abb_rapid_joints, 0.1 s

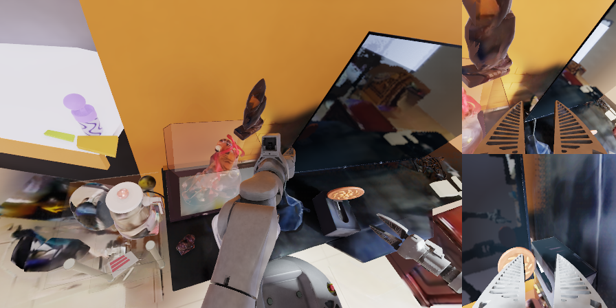R joints -81 -65 -37 -84 153 -1 42, 358 -377 150, 89 22 -41, -42 3 -91, 60. L joints 61 64 3 -119 -89 29 2, 564 159 428, 70 -57 -44, -37 -81 46, 57. Camera 204 486 888, 59 -25 -77, -16 -97 19
T_ROB_R: MoveAbsJ [-81.4,-65.0,-36.9,-84.1,153.2,-1.2,42.3], vmax, fine, tool0;
T_ROB_R: g_MoveTo 59.7;
T_ROB_L: MoveAbsJ [61.0,63.7,2.6,-118.5,-88.9,29.0,1.7], vmax, fine, tool0;
T_ROB_L: g_MoveTo 56.7;

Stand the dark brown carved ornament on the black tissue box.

T_ROB_R: MoveAbsJ [-81.6,-65.0,-36.8,-84.2,153.0,-1.2,42.2], vmax, fine, tool0;
T_ROB_R: g_MoveTo 60.0;
T_ROB_L: MoveAbsJ [60.8,67.7,-0.3,-116.2,-85.1,28.8,-5.1], vmax, fine, tool0;
T_ROB_L: g_MoveTo 61.9;
